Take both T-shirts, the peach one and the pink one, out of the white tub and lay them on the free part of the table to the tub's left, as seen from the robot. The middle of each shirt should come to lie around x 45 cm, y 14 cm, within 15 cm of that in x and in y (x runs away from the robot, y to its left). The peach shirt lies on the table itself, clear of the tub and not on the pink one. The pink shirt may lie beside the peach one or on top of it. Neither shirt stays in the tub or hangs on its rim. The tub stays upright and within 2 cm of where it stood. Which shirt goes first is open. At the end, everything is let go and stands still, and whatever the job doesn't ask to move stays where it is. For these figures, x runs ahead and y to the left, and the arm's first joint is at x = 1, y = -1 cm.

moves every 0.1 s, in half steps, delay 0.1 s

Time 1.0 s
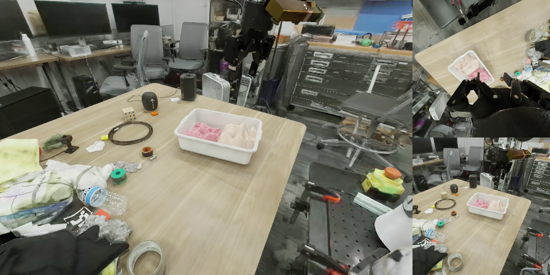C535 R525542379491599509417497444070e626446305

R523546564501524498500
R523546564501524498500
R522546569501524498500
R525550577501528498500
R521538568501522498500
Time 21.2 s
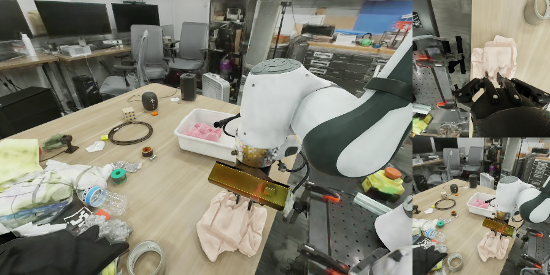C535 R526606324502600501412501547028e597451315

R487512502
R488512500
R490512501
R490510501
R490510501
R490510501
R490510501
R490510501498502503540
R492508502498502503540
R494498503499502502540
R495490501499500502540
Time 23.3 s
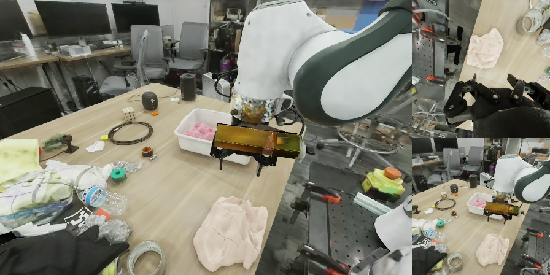C535 R522587335498600502402498518088e610447309

R489494582496458495500
R487498578496460495500
R484502583496460495500
R482504587496458495500
R481504584496458495500
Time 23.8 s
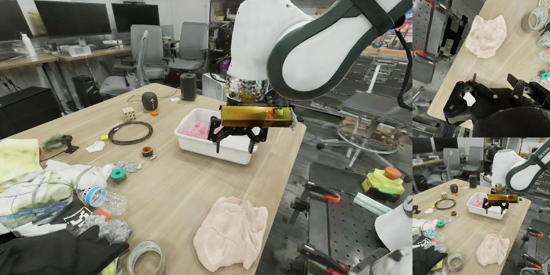C535 R520585351498600502400498495088e608448314

R482504587497458494500
R481502588499456495500
R481502584498458496500
R480502586498456496500
R481502588496456495500
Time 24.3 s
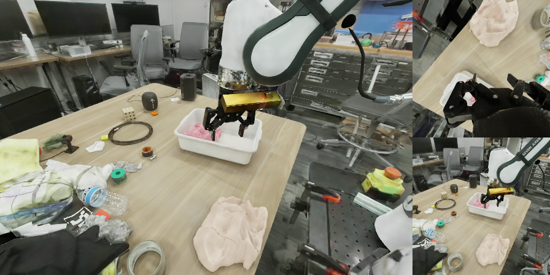C535 R517585368498600502404499471088e602451321

R481502584496458495500
R479502587496458495500
R478502589496456495500
R478502585498458496500
R477504586498458496500
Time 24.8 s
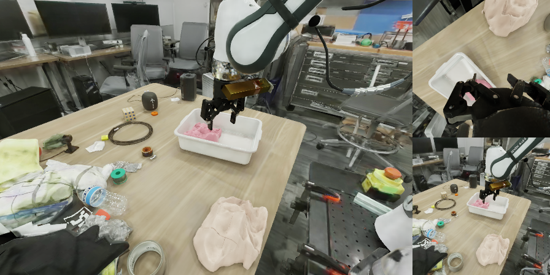C535 R514585385498600501414499449088e597454328

R476504588498456496500
R478504582496458495500
R477504586496458495500
R475504590495456497500
R476506585497458498500
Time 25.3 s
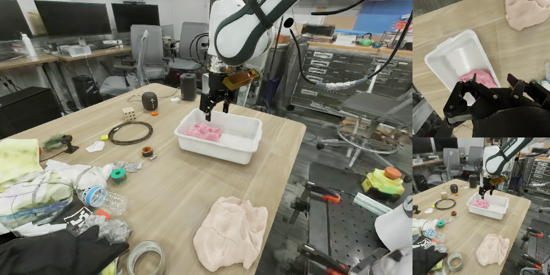C535 R511585401499600502428501430088e592460336

R477518584497458498500
R476532581497456498500
R476536569495460497500
R477550556495460497500
R477556540495460497500
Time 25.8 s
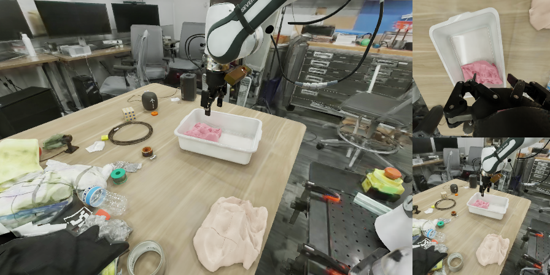C535 R509589417500600502446502416088e587467345

R478554529494462499500
R480538514496472500500
R483532509496478502500
R484526504496482502500
R485524503496484502500
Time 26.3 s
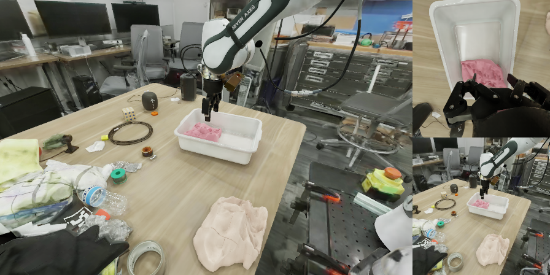C535 R508598422501600501461501408088e583474352

R485522503498484503500
R486520501498486503500
R486520501498490503500
R486518501500492504500
R486520501500492504500
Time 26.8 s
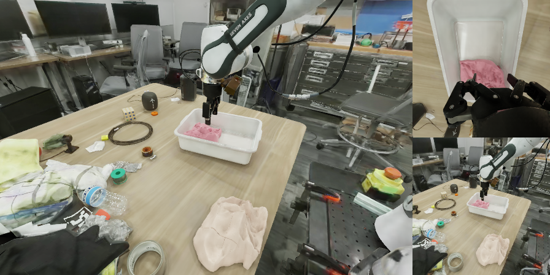C535 R508602422502600500465501406088e582476353

R487516499500492504500
R487510499498494503500
R487504499498494503500
R487500499500494504500
R487500499500494504500
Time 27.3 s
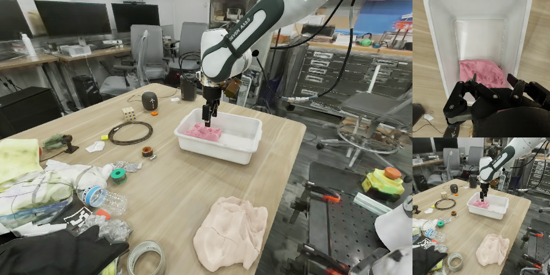C535 R507605423502600500465501406088e581478354

R488500497498494503500
R488500497498494503500
R488500497498494503500
R489500496498494503500
R489502496498494503500
R489502496498494503500
R489500496498494503500
R489500496498494503500
R489500496498494503500
R490516497498494503500
R490534497498494503500
R490554497498494503500
R492566498498496503500
R493558500
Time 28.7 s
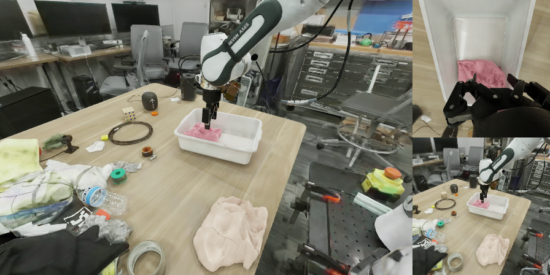C535 R507609422502600500467501406088e581480355

R492552502
R492540502
R491532504
R492528502
R494522503
